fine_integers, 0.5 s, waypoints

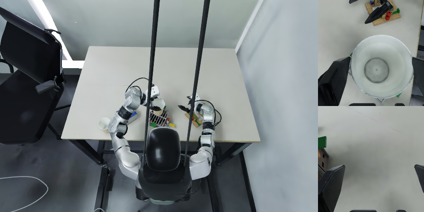R 429 -130 77, 60 71 -37, 75 -66 -6, 82. L 344 26 194, 16 -69 -70, -96 -27 4, 71. Camera -163 33 1019, 51 -1 -86, 1 -100 2
42945,-13044,7749,-20697,-8830,-13597,8220,34423,2596,19443,20120,-15055,8052,7099

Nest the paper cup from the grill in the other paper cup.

42725,-11414,7485,-20530,-6144,-12665,8220,34028,8716,20345,21072,-12124,8607,6868
